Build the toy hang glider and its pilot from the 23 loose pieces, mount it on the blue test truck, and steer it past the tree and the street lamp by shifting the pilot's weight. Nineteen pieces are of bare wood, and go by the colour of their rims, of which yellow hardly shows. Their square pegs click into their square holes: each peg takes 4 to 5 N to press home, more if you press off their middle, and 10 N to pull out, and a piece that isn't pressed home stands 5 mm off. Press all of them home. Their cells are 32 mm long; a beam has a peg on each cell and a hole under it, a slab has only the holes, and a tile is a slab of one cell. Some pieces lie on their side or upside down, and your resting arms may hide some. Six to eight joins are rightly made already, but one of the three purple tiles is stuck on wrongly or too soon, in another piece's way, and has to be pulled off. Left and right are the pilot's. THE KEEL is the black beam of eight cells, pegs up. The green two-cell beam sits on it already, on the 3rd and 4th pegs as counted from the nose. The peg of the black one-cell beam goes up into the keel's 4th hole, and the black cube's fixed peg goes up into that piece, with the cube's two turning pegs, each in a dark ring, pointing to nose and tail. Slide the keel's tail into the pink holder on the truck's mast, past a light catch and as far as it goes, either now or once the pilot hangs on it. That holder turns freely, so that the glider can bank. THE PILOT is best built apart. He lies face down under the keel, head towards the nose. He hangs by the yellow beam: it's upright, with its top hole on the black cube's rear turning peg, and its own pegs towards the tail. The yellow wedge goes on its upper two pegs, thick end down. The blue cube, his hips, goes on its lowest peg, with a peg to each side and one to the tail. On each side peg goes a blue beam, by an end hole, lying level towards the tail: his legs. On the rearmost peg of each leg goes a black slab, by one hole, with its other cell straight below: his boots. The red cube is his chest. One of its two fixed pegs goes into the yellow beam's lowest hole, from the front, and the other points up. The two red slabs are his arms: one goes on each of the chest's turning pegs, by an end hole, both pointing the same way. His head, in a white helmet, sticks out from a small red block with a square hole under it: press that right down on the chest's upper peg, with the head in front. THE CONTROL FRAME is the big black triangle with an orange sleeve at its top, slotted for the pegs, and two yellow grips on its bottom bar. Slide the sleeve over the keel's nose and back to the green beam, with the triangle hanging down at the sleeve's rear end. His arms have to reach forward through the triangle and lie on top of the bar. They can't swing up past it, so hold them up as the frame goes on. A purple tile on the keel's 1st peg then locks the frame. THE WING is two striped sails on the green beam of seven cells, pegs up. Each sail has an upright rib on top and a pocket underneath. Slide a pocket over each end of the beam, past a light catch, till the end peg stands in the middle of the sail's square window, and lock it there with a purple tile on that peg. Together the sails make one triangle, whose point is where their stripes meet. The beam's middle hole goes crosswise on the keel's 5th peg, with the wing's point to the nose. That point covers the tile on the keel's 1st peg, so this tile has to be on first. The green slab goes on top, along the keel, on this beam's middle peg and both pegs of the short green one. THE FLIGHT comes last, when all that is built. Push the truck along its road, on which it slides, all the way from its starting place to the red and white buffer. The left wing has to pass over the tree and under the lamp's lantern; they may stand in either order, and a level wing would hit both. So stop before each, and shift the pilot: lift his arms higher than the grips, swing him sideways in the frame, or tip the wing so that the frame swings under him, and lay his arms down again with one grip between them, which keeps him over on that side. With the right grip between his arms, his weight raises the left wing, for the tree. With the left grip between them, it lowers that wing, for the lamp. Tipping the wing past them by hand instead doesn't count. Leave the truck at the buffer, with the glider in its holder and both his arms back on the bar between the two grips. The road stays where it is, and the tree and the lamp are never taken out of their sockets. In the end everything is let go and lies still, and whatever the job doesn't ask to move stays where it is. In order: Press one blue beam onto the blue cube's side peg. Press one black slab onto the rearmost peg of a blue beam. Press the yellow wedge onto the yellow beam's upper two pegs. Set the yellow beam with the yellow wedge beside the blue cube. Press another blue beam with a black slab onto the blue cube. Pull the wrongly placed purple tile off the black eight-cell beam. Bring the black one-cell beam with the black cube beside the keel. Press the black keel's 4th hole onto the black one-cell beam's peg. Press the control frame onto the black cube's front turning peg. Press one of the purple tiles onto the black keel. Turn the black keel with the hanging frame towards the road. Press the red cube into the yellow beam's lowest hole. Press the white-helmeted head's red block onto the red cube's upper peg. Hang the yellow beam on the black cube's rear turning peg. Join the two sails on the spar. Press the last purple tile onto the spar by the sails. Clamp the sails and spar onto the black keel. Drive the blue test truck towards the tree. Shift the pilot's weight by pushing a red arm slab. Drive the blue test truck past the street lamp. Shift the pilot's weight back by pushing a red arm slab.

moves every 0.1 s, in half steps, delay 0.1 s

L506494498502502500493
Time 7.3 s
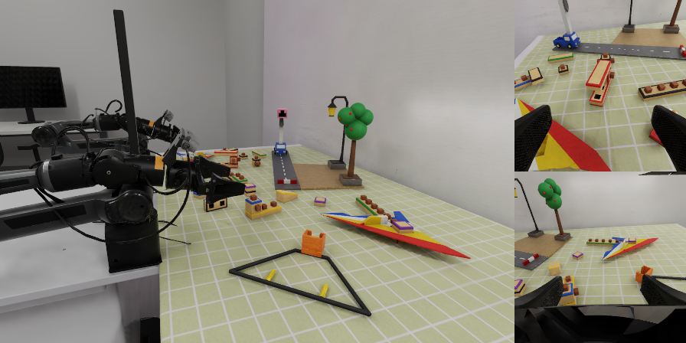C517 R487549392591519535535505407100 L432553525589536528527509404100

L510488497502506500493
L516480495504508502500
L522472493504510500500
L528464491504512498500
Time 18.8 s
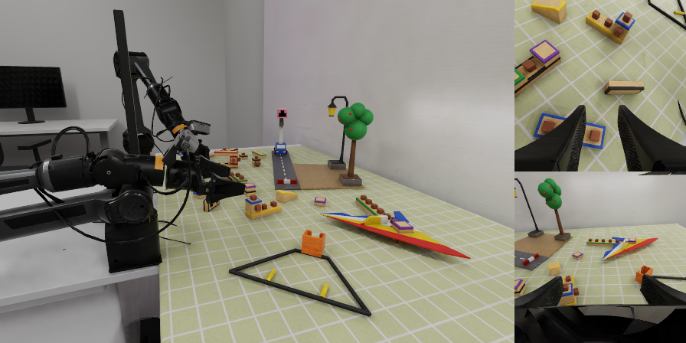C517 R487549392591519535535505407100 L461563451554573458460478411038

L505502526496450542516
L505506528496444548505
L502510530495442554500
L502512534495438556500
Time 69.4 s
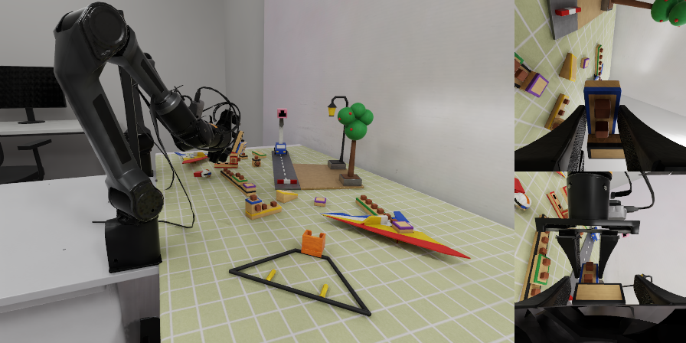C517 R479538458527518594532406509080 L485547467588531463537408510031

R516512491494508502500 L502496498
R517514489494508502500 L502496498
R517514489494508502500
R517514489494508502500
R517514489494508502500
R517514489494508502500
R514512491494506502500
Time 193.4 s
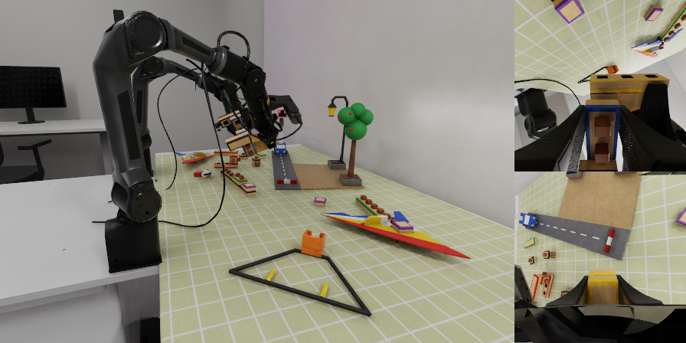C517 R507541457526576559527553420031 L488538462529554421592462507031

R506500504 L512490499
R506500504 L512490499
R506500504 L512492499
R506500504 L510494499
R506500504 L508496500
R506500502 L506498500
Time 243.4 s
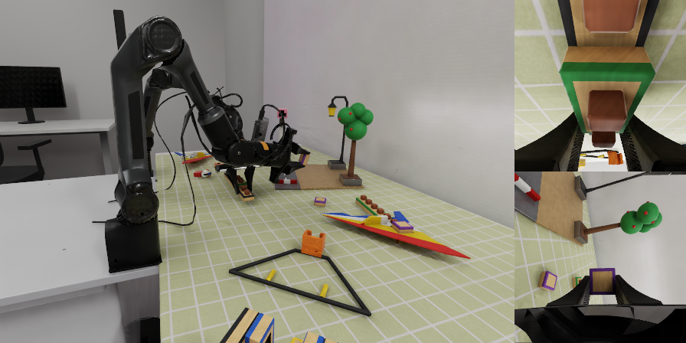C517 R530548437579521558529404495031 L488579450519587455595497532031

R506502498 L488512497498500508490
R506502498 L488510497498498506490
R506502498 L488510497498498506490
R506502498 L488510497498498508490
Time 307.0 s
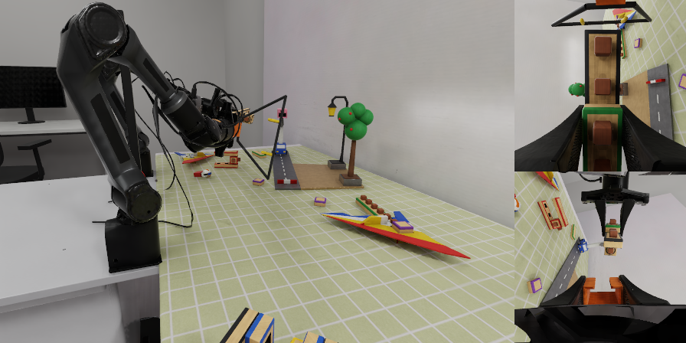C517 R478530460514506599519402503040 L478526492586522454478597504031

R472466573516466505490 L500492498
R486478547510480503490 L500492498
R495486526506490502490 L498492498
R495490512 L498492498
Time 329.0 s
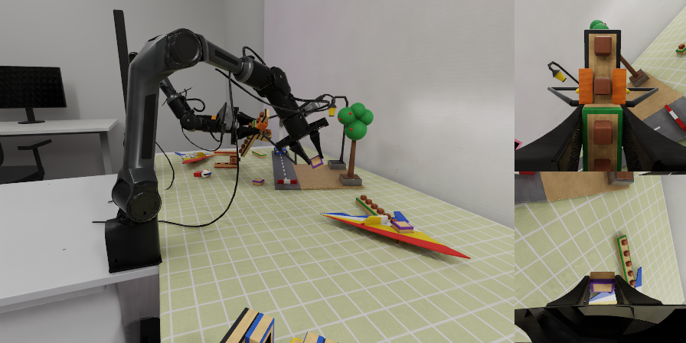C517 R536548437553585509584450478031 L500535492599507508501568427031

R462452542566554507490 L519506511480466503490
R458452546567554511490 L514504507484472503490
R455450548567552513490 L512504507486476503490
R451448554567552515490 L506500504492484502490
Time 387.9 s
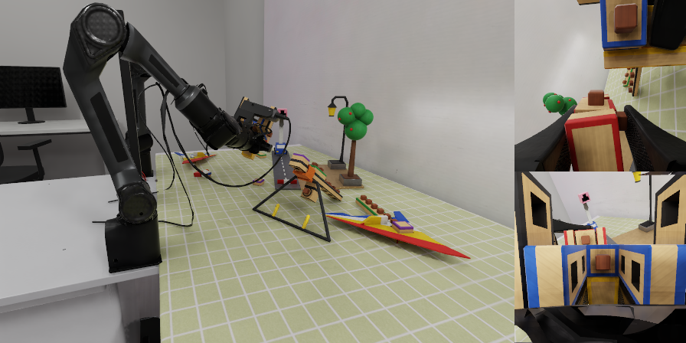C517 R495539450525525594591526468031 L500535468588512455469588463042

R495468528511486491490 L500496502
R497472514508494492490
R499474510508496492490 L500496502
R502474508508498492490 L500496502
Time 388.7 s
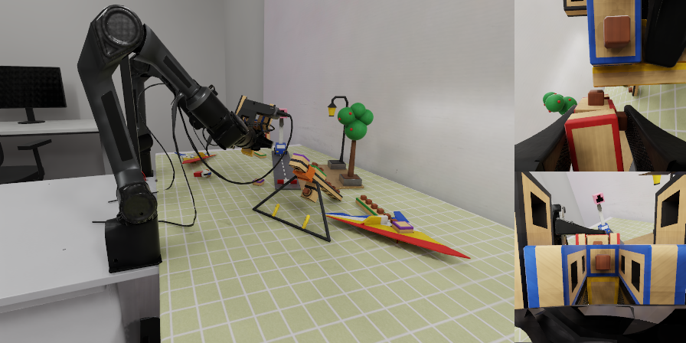C517 R494538454518523596594525476031 L500535468588512455469587463042

R502474508508498494490
R502474508508498494490
R502474508508498494490
R502474508508498494490
R502474508508498494490
R502476506506498496490
R504482504
R504490502
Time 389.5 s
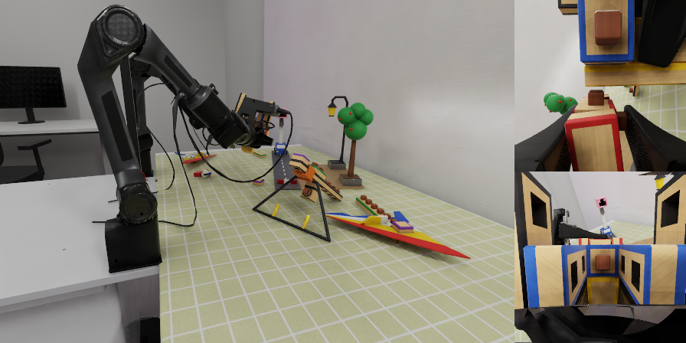C517 R494536455517520596595523478031 L500535468588512455469587463042

R502494500
R502494500
R502494500
R502494500
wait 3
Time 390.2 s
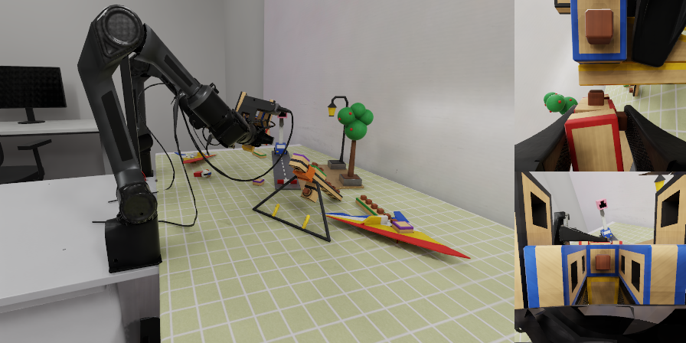C517 R494535455517520597595524478031 L500535468588512455469587463042

hold
hold
hold
L502504494498498502490
L505506490496498504490
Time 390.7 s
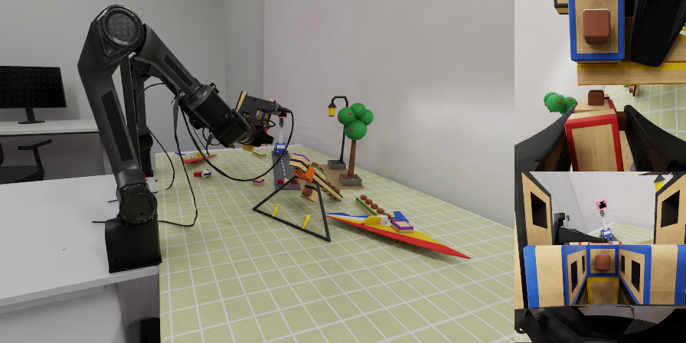C517 R494535455517519597595524478031 L500535468588512455469587463042

L505506490
L503508490
L500512492
L500514494
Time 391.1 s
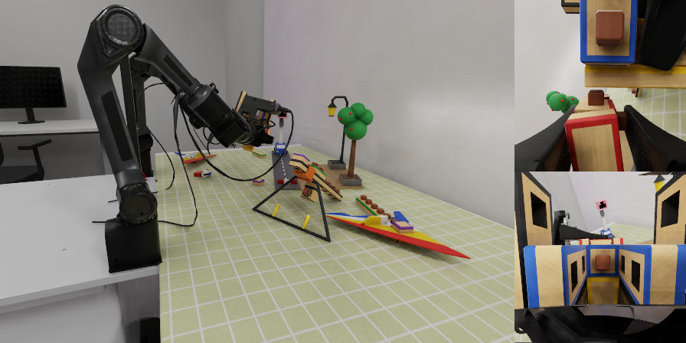C517 R494535455517519597595524478031 L501534468589511456470587460042

L500514494
L500514494
L500514494
L500514494
L500514494
L500510496
L500506498
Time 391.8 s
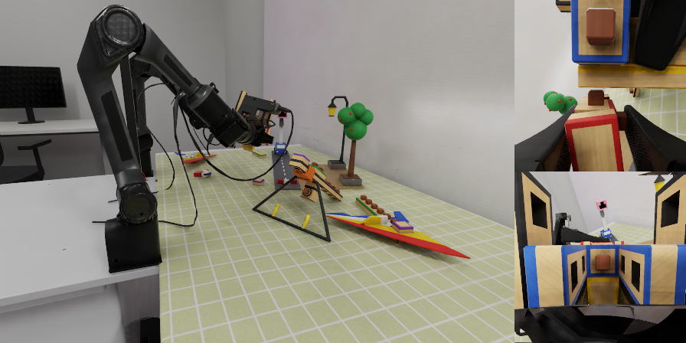C517 R494535455517519597595524478031 L501535467589512456469586461042

hold
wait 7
L498498494
L499496490498500500490
L499494490
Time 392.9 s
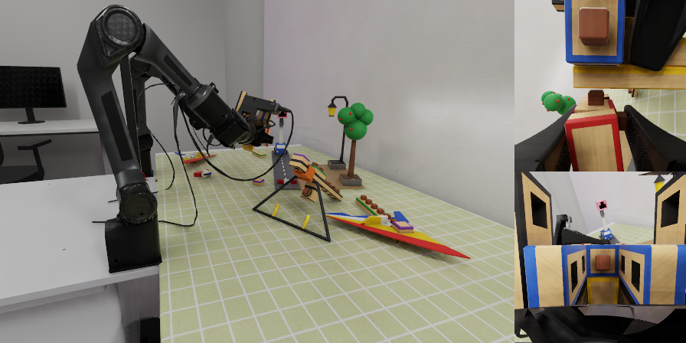C517 R494535455517519597595524478031 L500535467589512456468586460042

L498494492
L498494494
L498492492
L498492492
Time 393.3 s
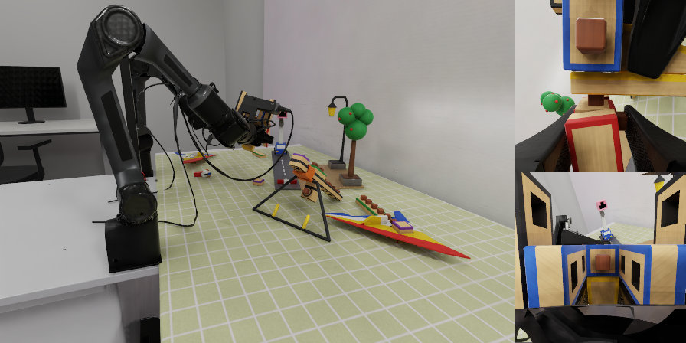C517 R494535455517519597595524478031 L500535466589513456468585459042

L499490490
L498490492
L498488492
L498488492
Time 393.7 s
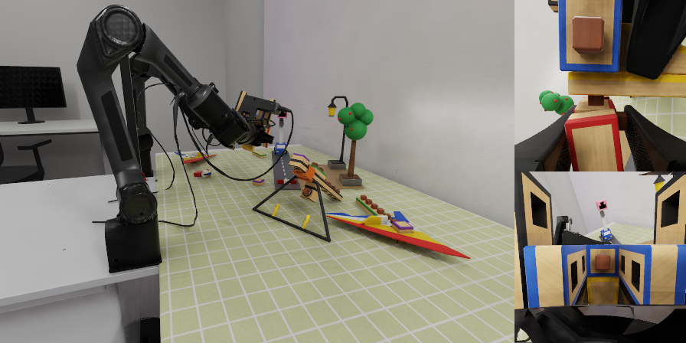C517 R494535455517519597595524478031 L501536465589514457467585459042

L496488492
L496488492
L496488492
L496488492
L496488492
L496488492
L496490494
L498490494
L498490494
L496490494
L496490494
L498490494
L498490494
L498490494
L498490494
L498490494
L498490494
L498490494
L498492496
L498492496
L498492496
L496492496
L498496502
L500498508
L499498510
L499502514
L501506518
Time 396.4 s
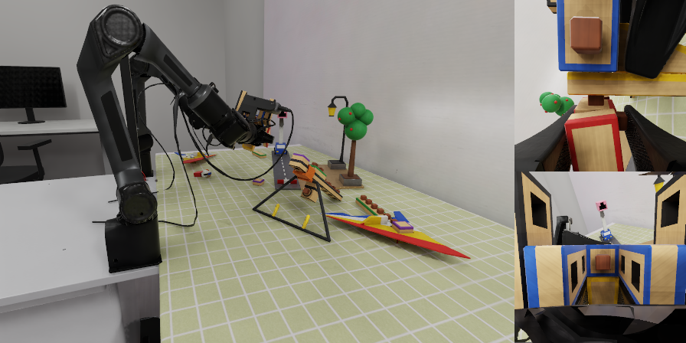C517 R494534455517519597595524478031 L501536465589514456467586461042

L501506520
L501510520
L501514522
L501516520
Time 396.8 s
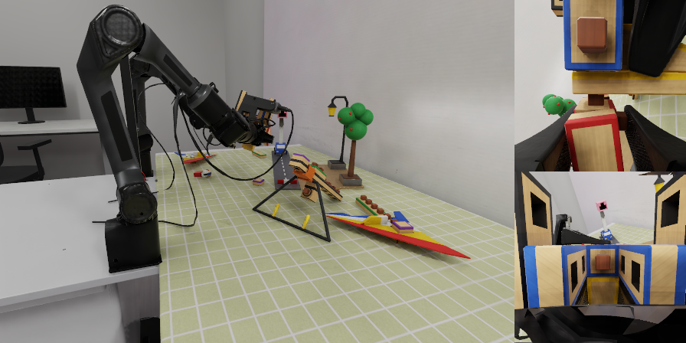C517 R494534455517519597595524478031 L501534466588512454469587461042

L501516518
L501518518
L501520516500498506490
L499520516500498506490
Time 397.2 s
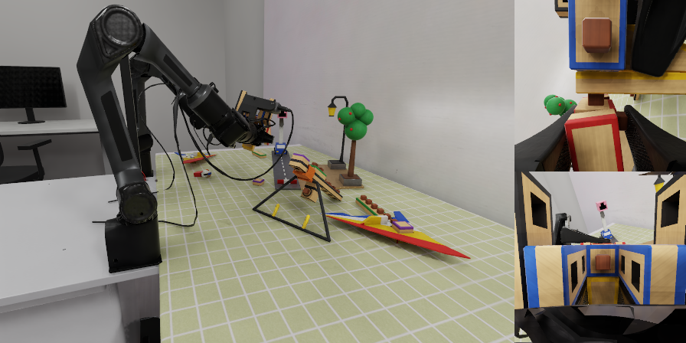C517 R494534455517519597595524478031 L501534466588511454469587461042

L499520516500496506490
L501518516500496506490
L501518518500496506490
L503518520500496506490
L501518518498496506490
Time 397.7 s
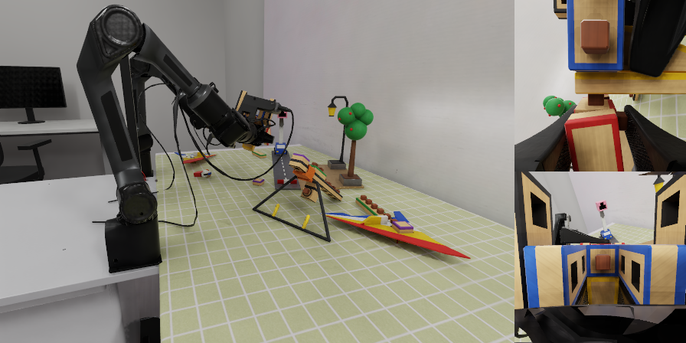C517 R494534455517519597595524478031 L500534466588511453469587462042

L501518518498494506490
L503518520498494506490
L503518520500494506490
L503518520500494506490
L503518520500494506490
L503518520500494506490
L503518520500494506490
L503518520500494506490
L503518520500494506490
L503518518500494504490
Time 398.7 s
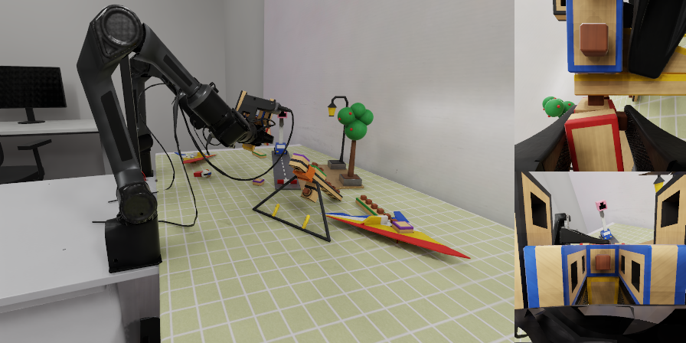C517 R494534455517519597595524478031 L500534466587511453468587462042

L501516516500496504490
L501514510
L500512506
L500510504
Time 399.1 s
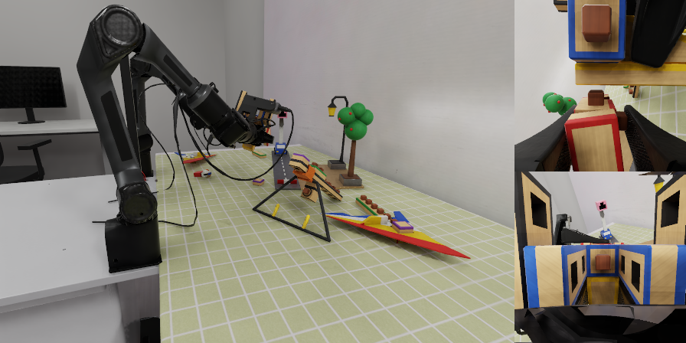C517 R494534455517519597595524478031 L501535467588512454468586461042

L500510504
L500510504
L500510504
L500510502
L500510502
L500510502
L500510502
L500508502
L498508500
L498508500
L498508500
L500508500
L500506500
L500506500
L500504500
L500504500
L500504500
L500506500
L498498494
L497490488
L497492490
L498492494
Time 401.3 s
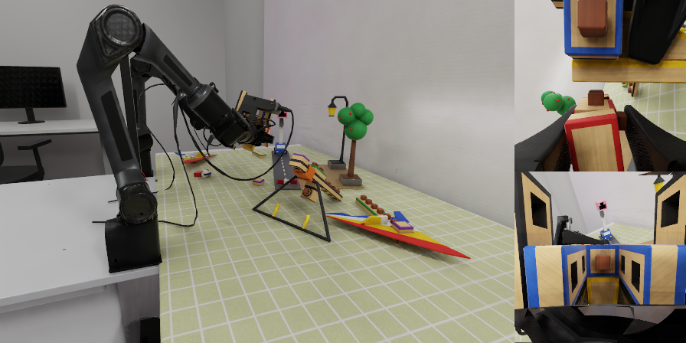C517 R494534455517519597595524478031 L500536467588513455468586461043

L500490496
L500490498
L500490498
L500490498
L500490498
L500490498
L500490496
L500492498
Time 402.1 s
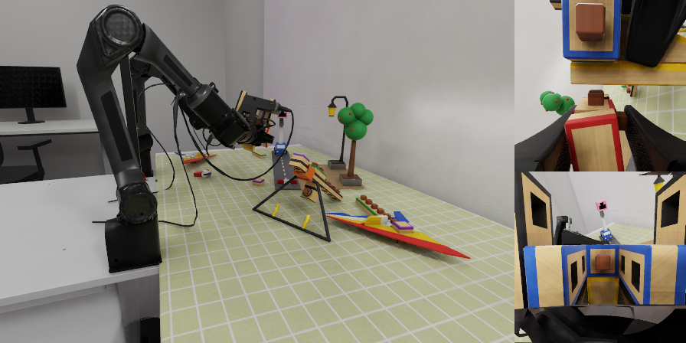C517 R494534455517519597595524478031 L500536467588513455467586461043

L502494498
L502494498
L502496498
L502496498
L502494498
L502496500
L502496500
L502494500
L502494498
L502494498
L502494500
L502496500
L502496498
L502494500
L502494500
L500494498500498498490
L500494496
L500494496
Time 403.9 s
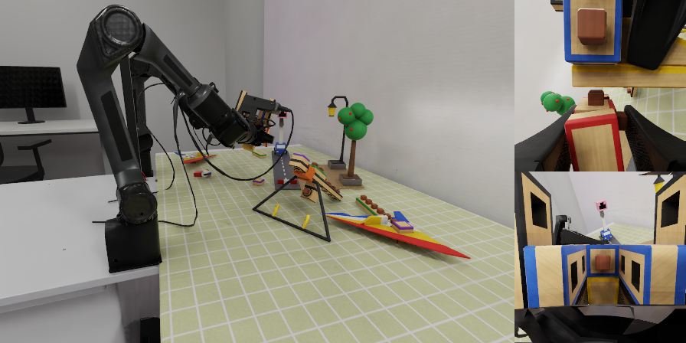C517 R494534455517519597595524478031 L500535467589513455468586461043

L500498498
hold
hold
L500496496
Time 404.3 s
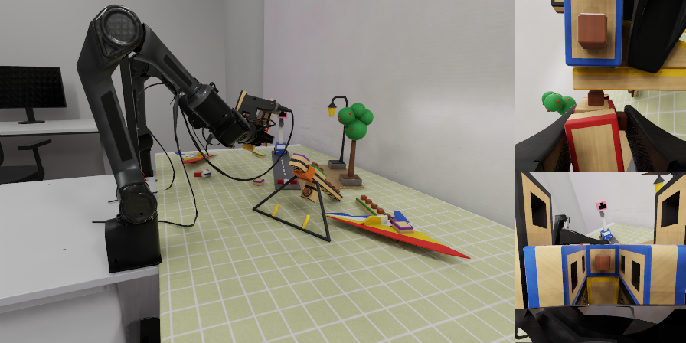C517 R494534455517519597595524478031 L500535466589513456468586461043

L498494494498502498490
L500494494
L500492494
L500492492
L501490490
L500490492
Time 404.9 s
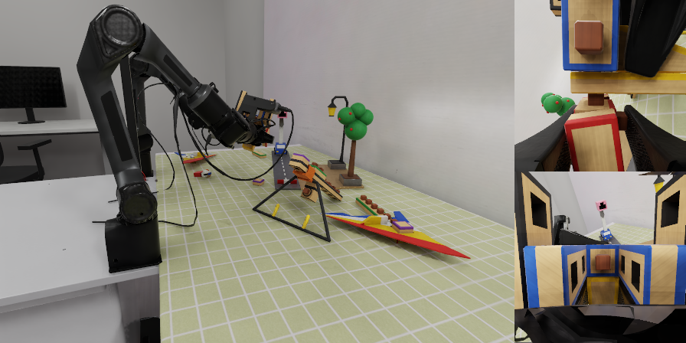C517 R494534455517519597595524478031 L500535466589513455468586461043

L500490492
L500490492
L500490492
L500490492
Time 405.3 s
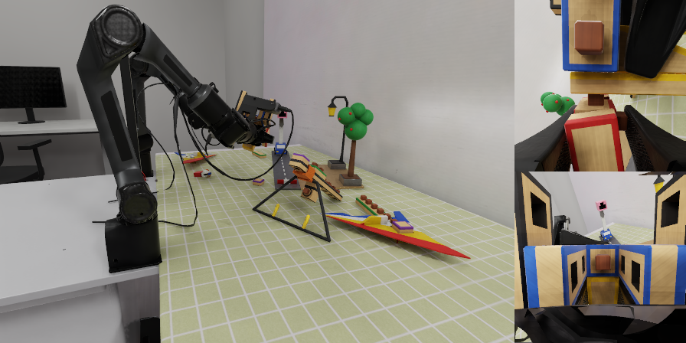C517 R494534455517519597595524478031 L500535466589513456468586460043

L500490492
L500490492
L500488492
L500490492
L500490492
L498490492
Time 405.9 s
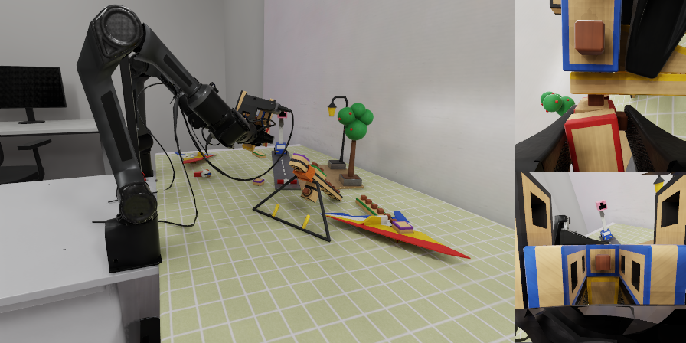C517 R494534455517519597595524478031 L500535466589513456468586460043

L498490492
L498490492
L498490492
L498490492
L498490494
L498492494
L498492494
L498492494
L498492494
L498492494
L498492494
L498492494
L498492494
L500494496
L502498502
L502502506
L504504508
L503506514
L505510518
L505512518
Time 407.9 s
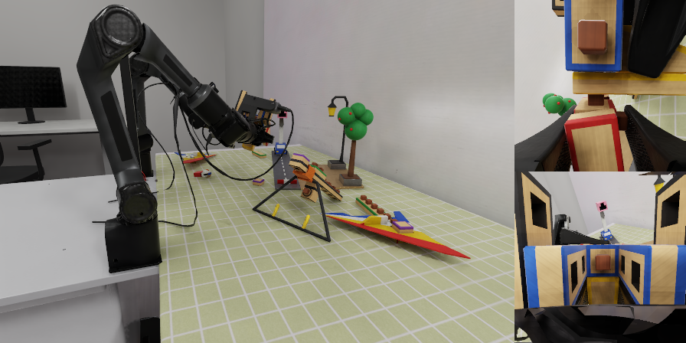C517 R494534455517519597595524479031 L500534465588511454469587461043

L507520524500496504490
L506522530500492506490
L507522528500492506490
L507522526500494506490
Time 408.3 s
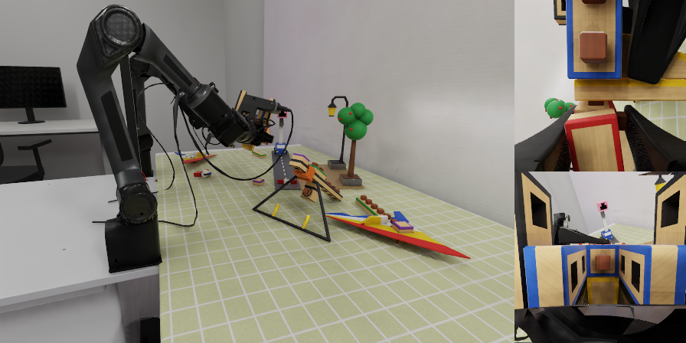C517 R494534456517519597595524479031 L500533465588510453469587462043

L507522526500494506490
L507522526498494506490
L507522524498494506490
L507522526498492506490
L507522526498492506490
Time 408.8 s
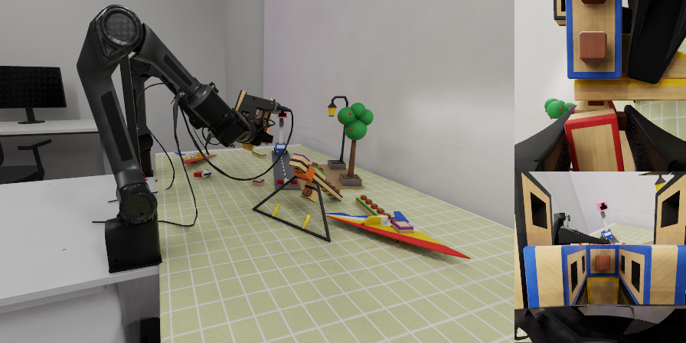C517 R494534456517519597595524479031 L500533465587510452470587462043

L507522526498492506490
L507522526498492506490
L507522526498492506490
L507522526498492506490
L507522528500492506490
L505522524500494506490
L505520520500494506490
L505518518500494506490
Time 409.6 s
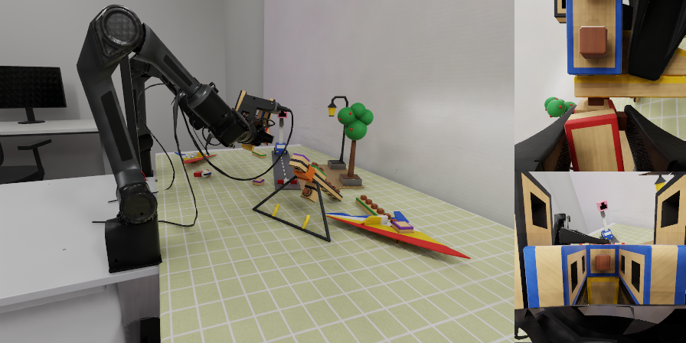C517 R494534456517519597595524479031 L500534465588510453470587461043

L505516518500494506490
L505518518500494506490
L505518518500494506490
L505516518500494506490
L505516518500494506490
L505516518500494506490
L505516518500494506490
L505516518500494506490
L503516516500496506490
L501514510502498506490
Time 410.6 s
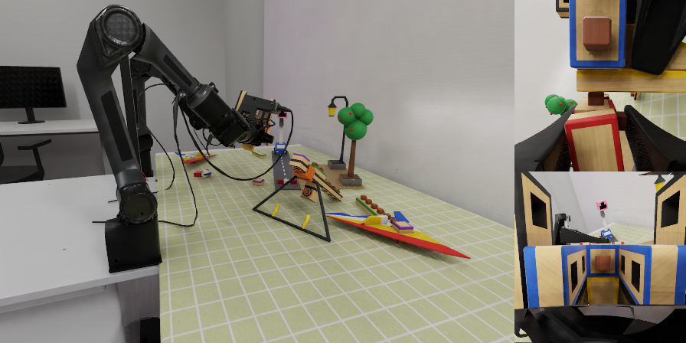C517 R494535456517519597595524478031 L500534467589510454470587460043

L498514502
L496514496
L496514496
L496514496
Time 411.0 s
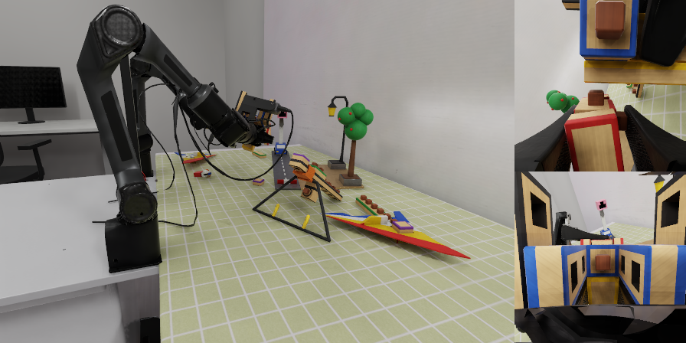C517 R494535456517520597595524478031 L501534469589510456470586459043

L496514496
L496514496
L496514494
L496514494
L496514496
L496512496
L496512496
L496512496
L496512496
L496512496
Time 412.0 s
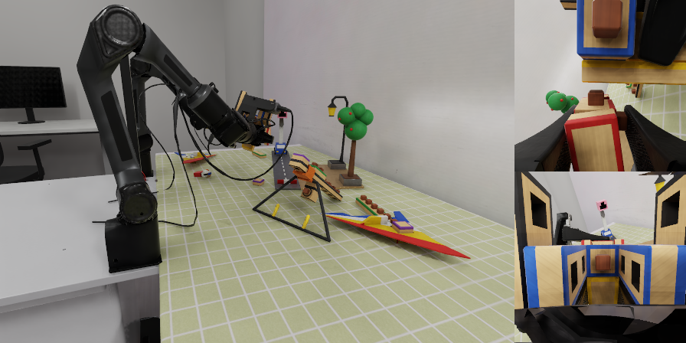C517 R494535456517519597595524479031 L501534468589510455470586459043

L498510496
L498508496
L498506498
L498504498
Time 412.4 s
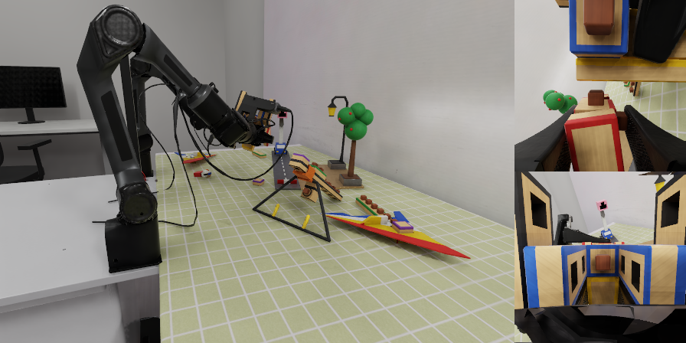C517 R494535456517519597595524479031 L501535468589512455469586460043

L498504498
L496500492
L493494488
L493494490
L494492494
L498492498
L498492498
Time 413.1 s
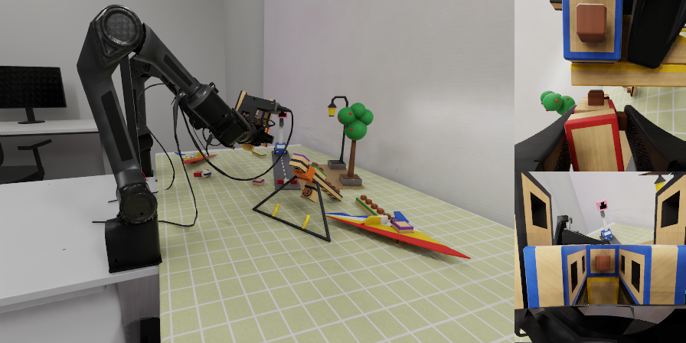C517 R494535456517519597595524479031 L500536467588513455467586461043

L498492498
L498492498
L498492498
L498492498
L498494498
L498496500
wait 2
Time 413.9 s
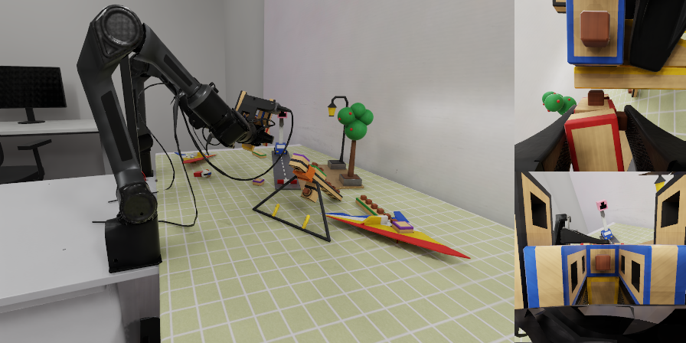C517 R494535456517519597595524479031 L500535467589512455468586461043

hold
L500496498
L498494494
L498494492
L500494492
L500494494
L502494494
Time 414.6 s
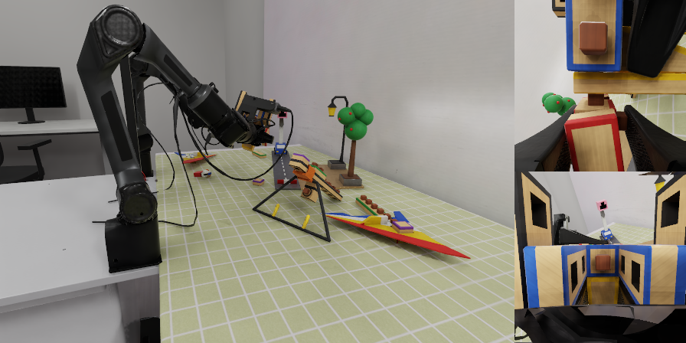C517 R494535456517519597595524479031 L499535466588513455468586461043

L502492492
L503490490
L502490492
L502488492
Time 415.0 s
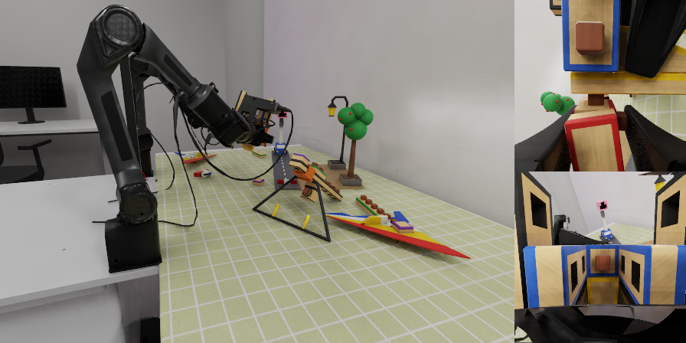C517 R494535456517519597595524479031 L499535466589514456467586461043

L502486492
L502486492
L502486494
L502486492
L502486492
L502486492
L502486492
L502486492
L502486494
L502488494
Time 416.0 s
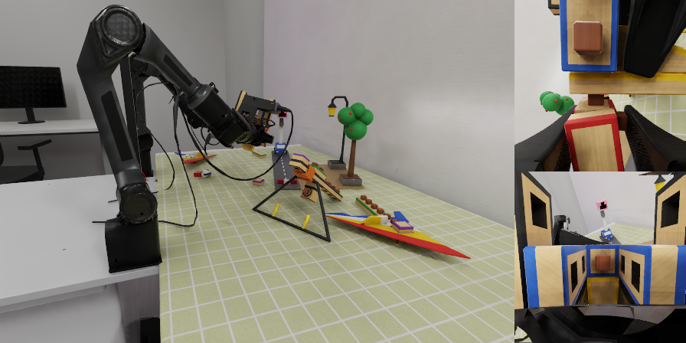C517 R494535456517519597595524479031 L499535466589514456467586461043

L502488494
L500488494
L500488494
L500490494
L500490494
L500490494
L500488494
L500490494
L500490494
L500490494
L500490494
L500490494
L500490494
L502494500
L504500504
L504502506
L505506512
L505512516
L505516520
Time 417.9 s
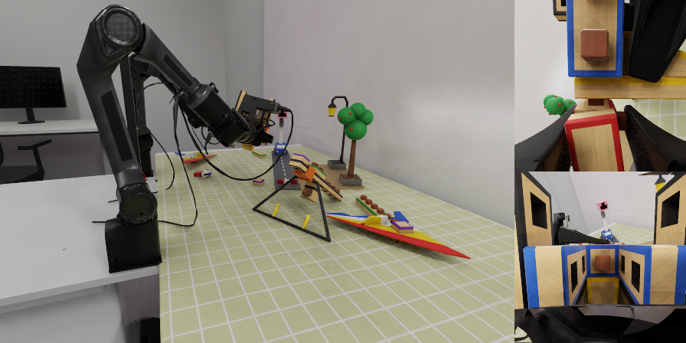C517 R494534456517519597595524479031 L500534465588512454469587462043

L505520522
L505522524498496504490
L505522524498496506490
L505520524498494506490
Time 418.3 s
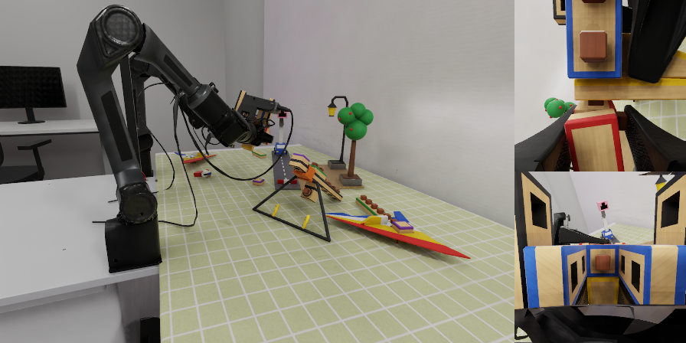C517 R494534456517519597595524479031 L500534465588510453469587463043

L505522524498494506490
L505520524498494506490
L505520524498494506490
L505522524498494506490
L505520524498494506490
L505520524498494506490
L505520524498494506490
L505520524498494506490
L505520524498494506490
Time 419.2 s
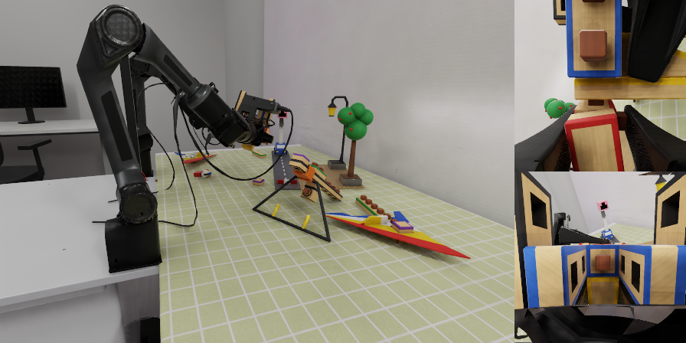C517 R494534456517519597595524479031 L500534465587510453469587462043

L503518520498494506490
L499516510500496506490
L498516502
R496498502 L498516502
